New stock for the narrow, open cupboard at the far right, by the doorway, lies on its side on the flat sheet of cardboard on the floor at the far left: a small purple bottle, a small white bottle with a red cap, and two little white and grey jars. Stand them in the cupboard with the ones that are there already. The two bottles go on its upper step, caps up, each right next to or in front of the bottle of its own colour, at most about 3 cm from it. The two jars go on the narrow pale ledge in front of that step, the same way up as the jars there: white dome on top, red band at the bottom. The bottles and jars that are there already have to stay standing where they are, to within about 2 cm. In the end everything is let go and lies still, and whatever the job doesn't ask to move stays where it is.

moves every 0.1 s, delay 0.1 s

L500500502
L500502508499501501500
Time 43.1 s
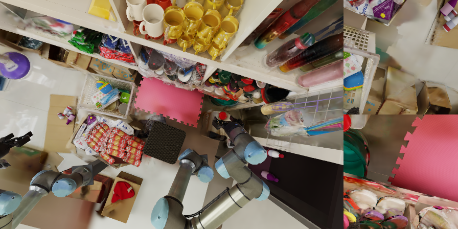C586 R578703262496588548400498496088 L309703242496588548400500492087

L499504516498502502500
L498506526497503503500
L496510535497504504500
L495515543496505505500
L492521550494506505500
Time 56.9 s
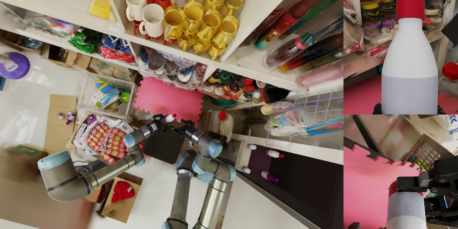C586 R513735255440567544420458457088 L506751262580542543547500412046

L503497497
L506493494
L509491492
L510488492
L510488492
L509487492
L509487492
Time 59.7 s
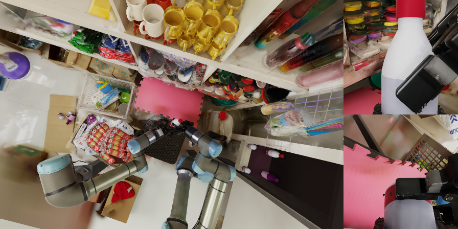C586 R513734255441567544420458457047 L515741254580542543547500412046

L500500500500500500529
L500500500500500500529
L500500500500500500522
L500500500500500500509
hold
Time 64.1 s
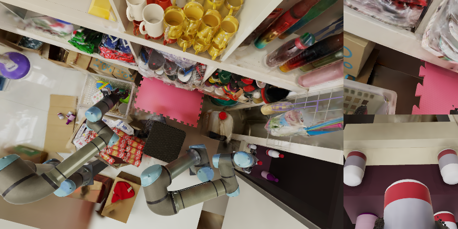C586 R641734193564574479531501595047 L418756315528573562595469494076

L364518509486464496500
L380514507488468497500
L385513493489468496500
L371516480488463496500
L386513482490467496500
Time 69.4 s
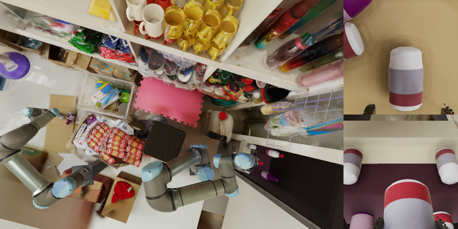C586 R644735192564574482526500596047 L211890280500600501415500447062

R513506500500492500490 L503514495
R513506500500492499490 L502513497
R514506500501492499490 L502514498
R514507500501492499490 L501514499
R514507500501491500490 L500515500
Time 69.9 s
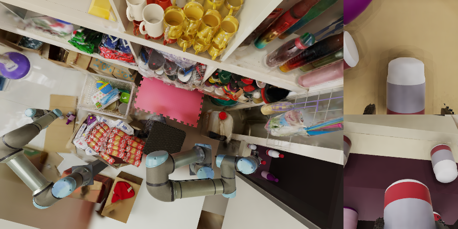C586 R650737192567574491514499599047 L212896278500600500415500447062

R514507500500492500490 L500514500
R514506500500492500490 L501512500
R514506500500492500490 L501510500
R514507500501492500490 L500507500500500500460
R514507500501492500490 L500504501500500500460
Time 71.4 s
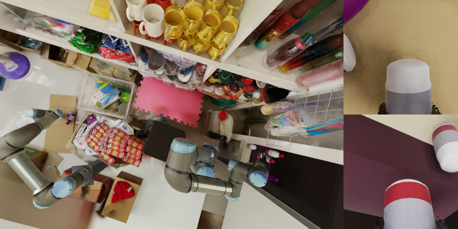C586 R670745193566574515481497598047 L212898278500600500415500447038

R515503504 L499481502
R514503504 L499481502
R511506503 L500482501
R508510503 L501482501
R504512502 L501481501
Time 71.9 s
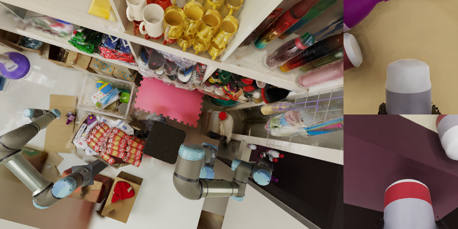C586 R676747194566573515480497598047 L212891278500600500415500447038

R501512502 L502481502
R499507501 L503481501
R499504500 L504482501
R499501500500499500514 L504482501
R499502500500499500511 L505482501
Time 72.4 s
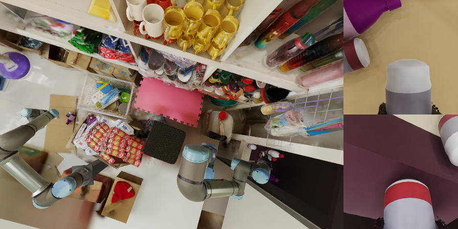C586 R677751194566573515480497598047 L214883277500600500415500447038

R499501501500499500511 L506482500
R499501501500500500507 L507483500
L507483500
L506483501
R496496500 L506483500
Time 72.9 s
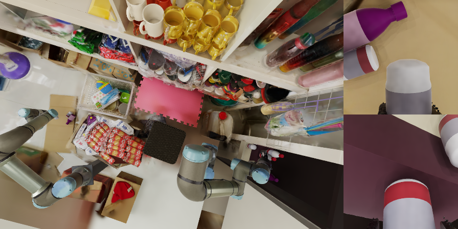C586 R677751194566573516480498598058 L217877276500600500415500447038

R493492499 L507483500
R491489498 L507483500
R492489497 L507483501
R491488497 L507483500
R490488497 L507483500
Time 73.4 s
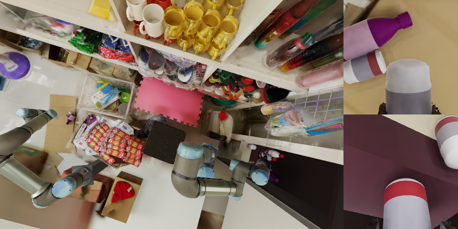C586 R673748194566573516479497598058 L220870276500600500415500447038

R490487497 L507483500
R490488497 L507484500
R490488497500501500500 L507483499
R490489497 L506483499
R489490497500504500500 L507483500
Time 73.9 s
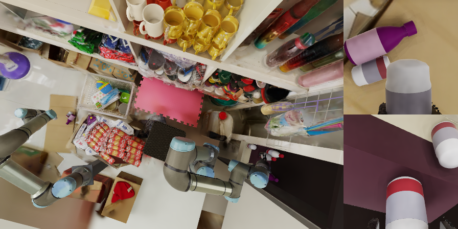C586 R669743193566574515480497598058 L224864275500600500415500447038

R488491497500506500500 L507484500
R486493497499509500500 L507483500
R486494497499510500500 L507483499
R485495497499512500500 L507483500
R485497497500513500500 L507484500
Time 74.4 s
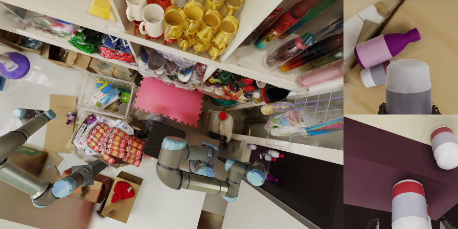C586 R663739191567574507492498600058 L227857274500600500415500447038

R485498497499513501500 L507484500
R485498497499513501500 L507483499
R485497497499513500517 L507483499
R485497497500512500517 L507484499
R491497498500508500516 L505489500
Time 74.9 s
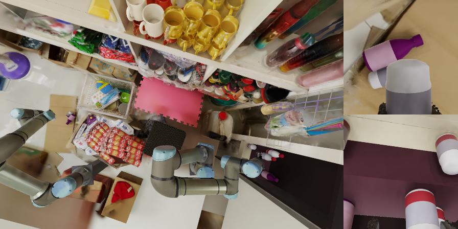C586 R656738190566574492513499599064 L230850273500600500415500447038

R492497499500506500500 L504489500
R492496500499506500500 L504489500
R490496500499506500500 L504488500
R490494500500506500500 L505488500
R489493500500505500500 L506486500
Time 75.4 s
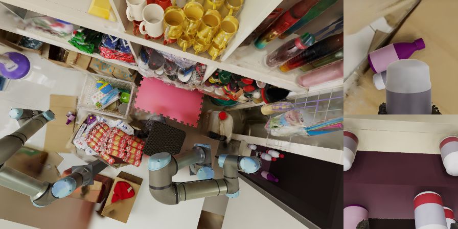C586 R651737189565574484523500597074 L232846273500600500415500447038

R488489501500504500500 L507483499
R489488502 L507483499
R490487503 L507483499
R490488503 L508484500
R493492501 L505489500
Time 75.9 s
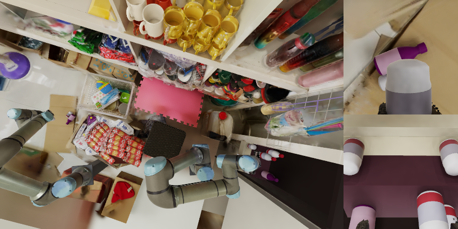C586 R646733190564575482527500596074 L236840272500600500415500447038

R497496500 L502494500
L499498500
L499498501
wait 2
L501496501
L505486503500497501490
L512472505499492503490
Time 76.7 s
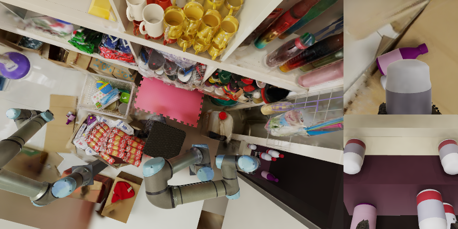C586 R645731190564574482527500596074 L237837272499600501415500447038

L519459506499488505490
L525448505500486506490
L529440504501484507490
L533435501502481507490
L535433497503480508490
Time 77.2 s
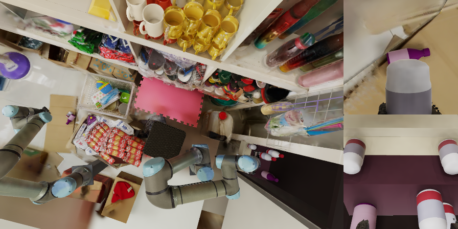C586 R645731190564574482527500596074 L246815274491600500429493430038

L536434492505480508490
L535437489506480508490
L532442486506480508490
L529448484506482507490
L525456484506484506490
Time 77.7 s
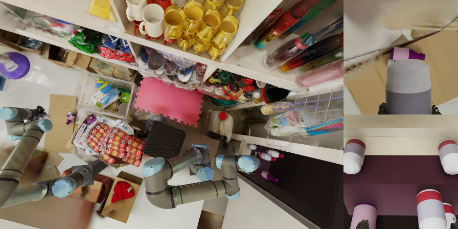C586 R645731190564574482527500596074 L262786270478597503456492411038

L520465485506487504490
L514475488505490503490
L509485492503494502490
L504495496501497501490
hold
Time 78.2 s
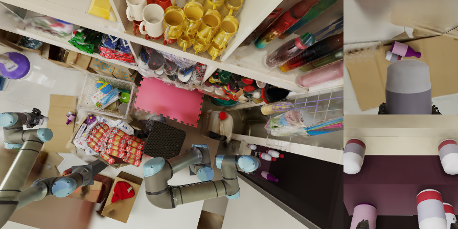C586 R645731190564574482527500596074 L269773264471596506472498404038

hold
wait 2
L502501503501500500490
L508500510503500500490
L517500521505499499490
L528499532507497498490
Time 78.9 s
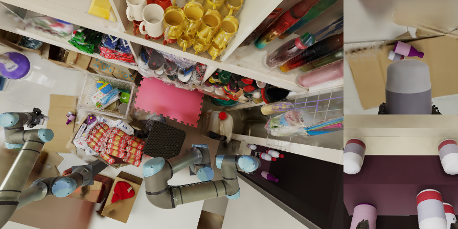C586 R645731190564574482527500596074 L271773266471595508473500404038

L539498543510496497490
L550497551513495496490
L561496556515495495490
L573495559516494493490
L585494561517494490490
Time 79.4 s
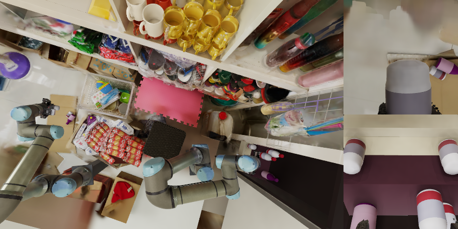C586 R645731190564574482527500596074 L292772287476594524480519404038

L597493559517494487490
L609492555517494484490
L620491549516494482490
L629490541515495479490
L637489531514495477490
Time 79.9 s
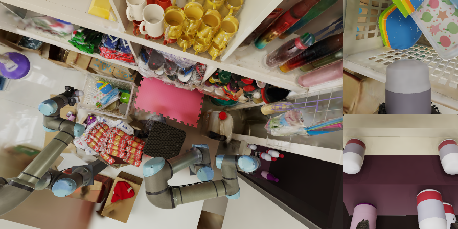C586 R645731190564574482527500596074 L340768312494588547498547412038

L643488520512496475490
L646487508509496473490
L647486495506498471490
L646487481504498470490
L642487469502500470490
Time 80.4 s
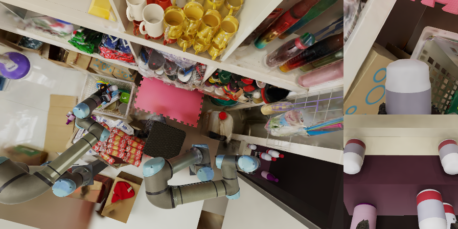C586 R645731190564574482527500596074 L406762317526575561526555421038

L636487459499500471490
L628487451496502472490
L618487444494502473490
L607488439493503475490
L595489437492504477490
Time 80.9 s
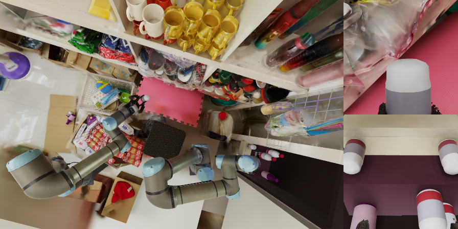C586 R645731190564574482527500596074 L465756296558558557546535418038

L583491438491504479490
L570492441491504482490
L557493447492504485490
L544494456494504488490
L531496468495503491490
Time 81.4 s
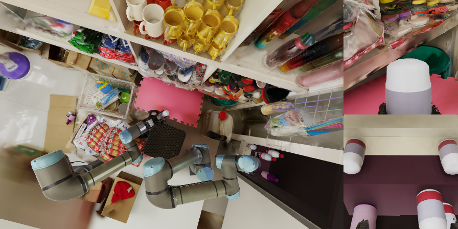C586 R645731190564574482527500596074 L499751269576545546548509413038

L519498480497501495490
L509500491
L503500498
hold
hold
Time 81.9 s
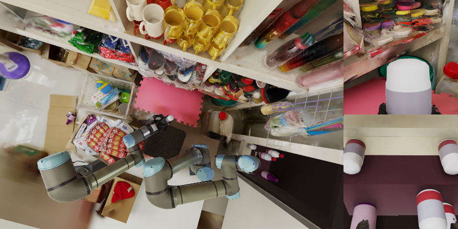C586 R645731190564574482527500596074 L505750262580542543547503412038

hold
R499501506500498501500
R495505521500491503500
R488509544500480506500
R477514566501469510500
R463516584501460512500
R444517594501453514500
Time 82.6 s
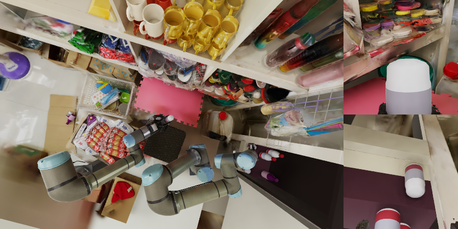C586 R640735208560580500500501600074 L506750262580542543547503412038

R423517599500447514500
R402514595501443515500
R383511585502440515500
R368505569503439516500
R359501551503440516500
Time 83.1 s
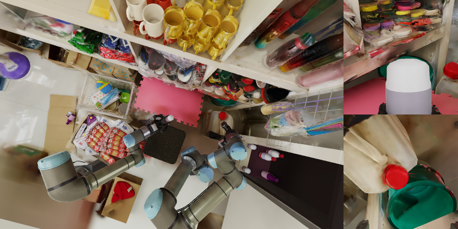C586 R598741251520590539423489563074 L506750262580542543547503412038

R357496531504443516500
R363492511505448515500
R374488495505453514500
R391486485504460513500
R411487481504467511500
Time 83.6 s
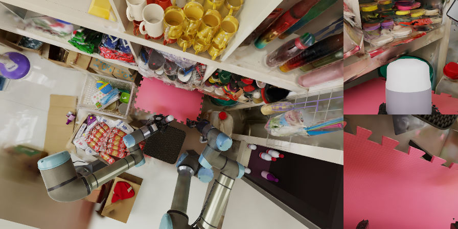C586 R536738260462585538407466484074 L506750262580542543547503412038

R434489481503476509500
R460493487502486506500
R483496494500494503500
R496499499
hold
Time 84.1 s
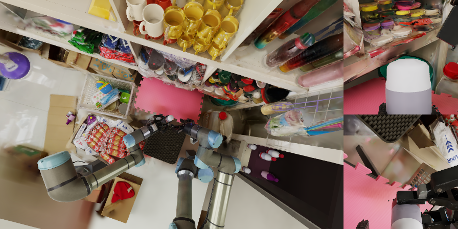C586 R513735254444578527420457457074 L506750262580542543547503412038

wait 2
L503497497
L507494494
L509490492
L509487493
L509487493
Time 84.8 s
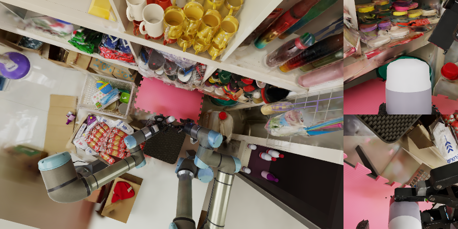C586 R513735254444578526420457457074 L508749260580542543547503412038

L509488493
L509487492
L508487492
L509487492
L509488493
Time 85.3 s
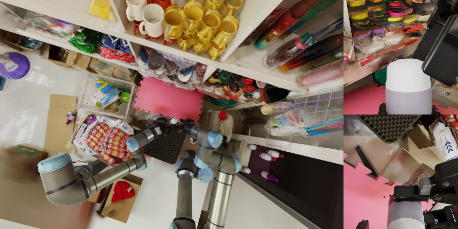C586 R513735255444578526420457457074 L512745257580542543547503412038

L508488494
L506490494
L503492496
L502495498
L500496500
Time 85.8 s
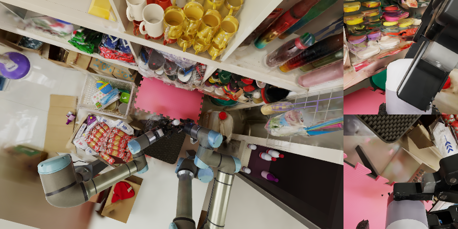C586 R513735255444578526420457457074 L515742254580542543547503412038

L500497500
L500498500
L500498500
hold
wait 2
R500500500500500500460
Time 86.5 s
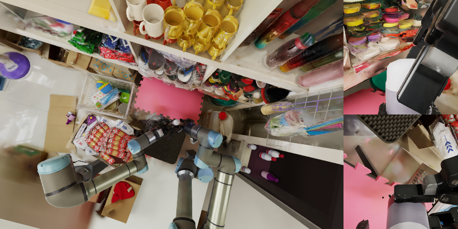C586 R513735255444578526420457457074 L515741254580542543547503412038

R500499500500500500460
R500499500500500500460
R500499500500500500460
R500500500500500500460
R500500500500500500462
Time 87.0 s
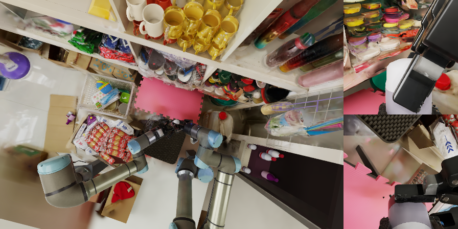C586 R513735255444578526420458457038 L515741254580542543547503412038

R500500500500500500462
R500500500500500500462 L500500500500500500529
L500499500500500500529
L500499500500500500529
L500500500500500500521
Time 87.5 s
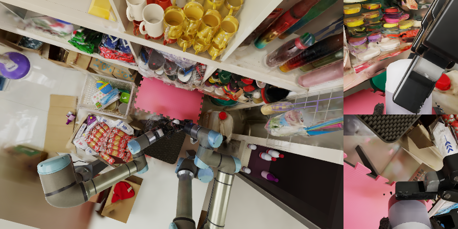C586 R513735255444578526420457457038 L515741254580542543547503412052

L500501500500500500509
hold
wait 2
R504501501500502499490
R517504506500506498490
R536508512498513496490
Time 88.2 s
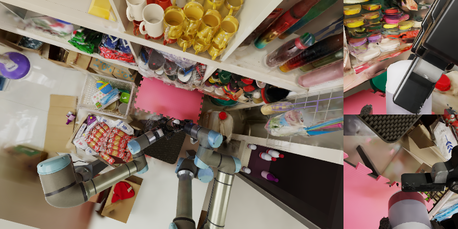C586 R514735255445579527419458458038 L515740254580542544547503412067

R556513518497520494490
R574516518496527493490
R590519515495533492490
R604519508494538491490
R614520498494542491490
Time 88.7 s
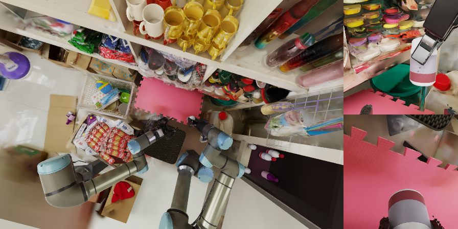C586 R545741262467586540406466495038 L515741254580542543547503412067

R621519485494545490490
R623518470493548491490
R621515454493551491490
R614513439494552491490
R604511426494551491490
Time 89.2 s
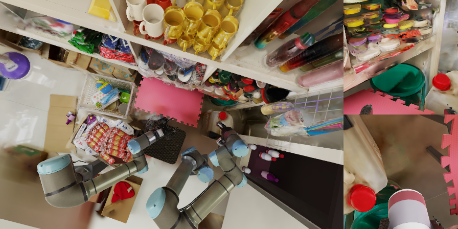C586 R600749249512592538426482565038 L515741254580542543547503412067

R590508417494550491490
R575506412494548492490
R559503412495545492490
R545502417496540493490
R532500425496535493490
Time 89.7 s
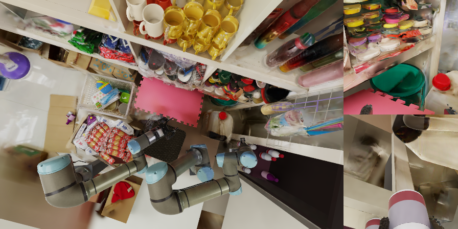C586 R637752211543590507491496600038 L515741254580542543547503412067

R521500437496528495490
R512500452497521496490
R506500471499513498490
R502500487500506499490
R500500497
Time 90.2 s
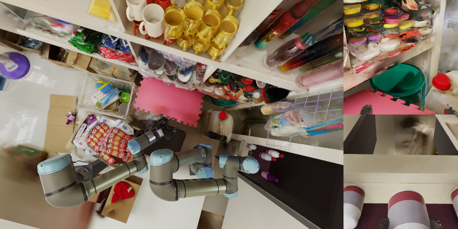C586 R644752188548587486527500596038 L515741254580542543547503412067

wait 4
L495501506500499501500
L480504524500497504500
L456508550500493508500
L428509574501489512500
L401513590501486515500
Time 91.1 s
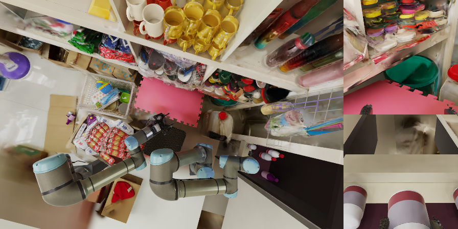C586 R644752187548587486528500596038 L505743266574547548551506414067

L374517599499484519500
L413510564499489512500
L396512562497488514500
L364517564496485517500
L379514556496487515500
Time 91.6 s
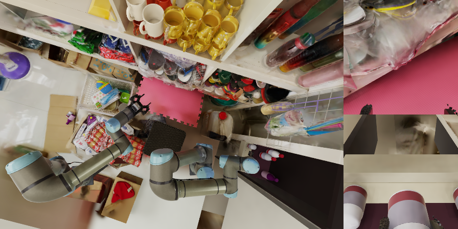C586 R644752187548587486528500596038 L458751301549564560565519426067

L371514541494487515500
L342518532490485517500
L361514526492487515500
L362513508491488514500
L341517490487486515500
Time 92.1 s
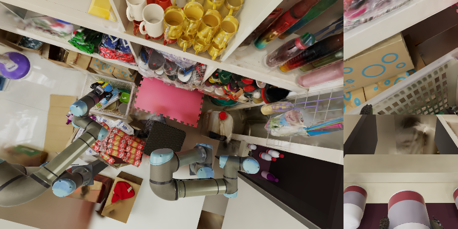C586 R644752187548587486528500596038 L394759319517579558573529438067

L359514491489487512500
L371512474488488510500
L362515455485487510500
L379511459487489509500
L396509450487490506500
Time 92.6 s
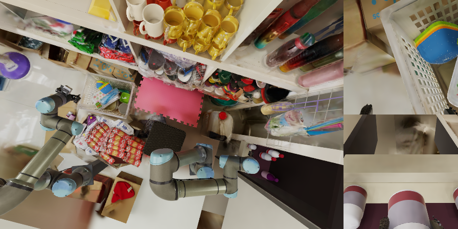C586 R644752187548587486528500596038 L327767308490591540579532448067

L396510437485489506500
L410508444487490504500
L429506445489492503500
L434506440489493502500
L423506425486491502500
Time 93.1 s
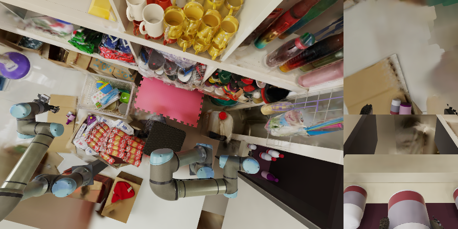C586 R644752187548587486528500596038 L288772284479596519584528453067

L448503442490493501500
L470501464494495500500
L487500484
L497499496
hold
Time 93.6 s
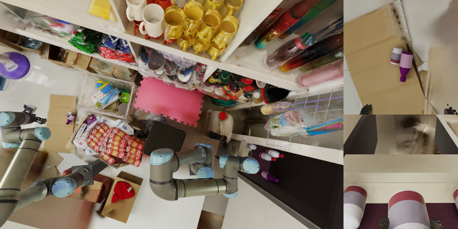C586 R644752187548587486528500596038 L269773264477597505587523457067

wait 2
L498501502
L495509508499501499500
L490522517499502498500
L485536526498503497500
L480549531497503497500
L475562534497504496500
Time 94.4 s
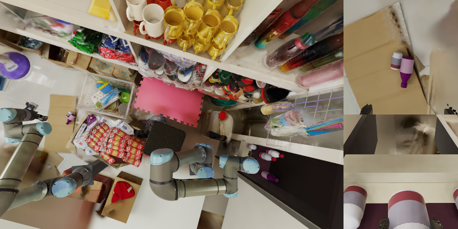C586 R644752187548587486528500596038 L266782271479598504587520455067

L471575533497505496500
L467587530497505495500
L466597524497505494500
L465606516497505494500
L466611507498506494500
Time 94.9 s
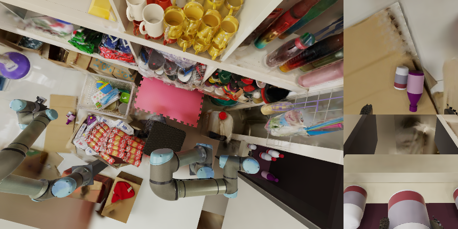C586 R644752187548587486528500596038 L252820285487599501584511448067

L468611498498505494500
L472608490499505494500
L477601484499504495500
L483590480499504496500
L487575480499503496500
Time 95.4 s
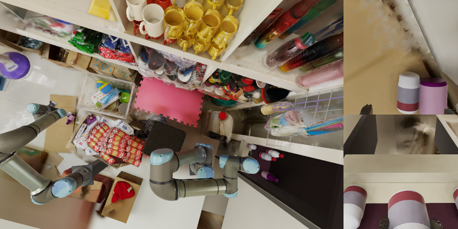C586 R644752187548587486528500596038 L239869282496600499580503441067

L492557482500503497500
L495535488
L498516494
L499504499
hold
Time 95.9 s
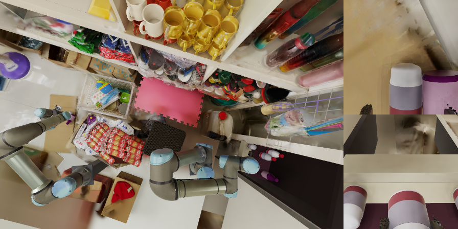C586 R644752187548587486528500596038 L236888276499600499579500438067

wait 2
R504503497 L503503504500500500494
R508506494 L506504508500500500494
R510508492501500500490 L509506512500500500494
R510508492 L510506512
R510508492502500500490 L510506511
